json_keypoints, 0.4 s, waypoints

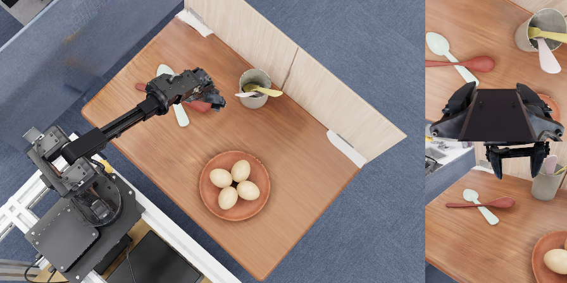R 296 -30 126, 16 -2 -99, 41 -91 9, 50. Camera 51 -298 1210, 17 18 -97, 67 -74 -2
{"arm": {"points": [276.6, -27.2, 244.4, 281.3, 2.1, 123.0, 309.9, -61.9, 129.0]}}

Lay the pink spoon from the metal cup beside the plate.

{"arm": {"points": [324.6, -25.8, 299.8, 306.2, -12.3, 177.6, 333.3, -71.2, 184.4]}}
